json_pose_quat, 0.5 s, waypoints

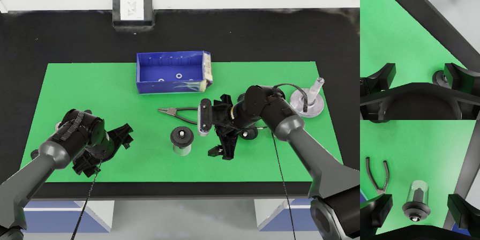R 369 -82 121, 10 40 -91, -99 3 -10, 81. L 319 185 100, 15 -2 -99, -65 75 -11, 82. Camera -2 -5 849, 50 1 -87, 0 -100 -1
{"right": {"position": [0.369, -0.082, 0.121], "rotation": [0.182, -0.689, 0.693, 0.107], "gripper": 0.081}, "left": {"position": [0.319, 0.185, 0.100], "rotation": [0.064, -0.353, 0.933, -0.037], "gripper": 0.082}}

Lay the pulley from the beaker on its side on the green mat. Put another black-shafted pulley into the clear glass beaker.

{"right": {"position": [0.377, -0.044, 0.136], "rotation": [0.247, -0.616, 0.723, 0.192], "gripper": 0.082}, "left": {"position": [0.332, 0.215, 0.102], "rotation": [0.145, -0.261, 0.954, 0.023]}}
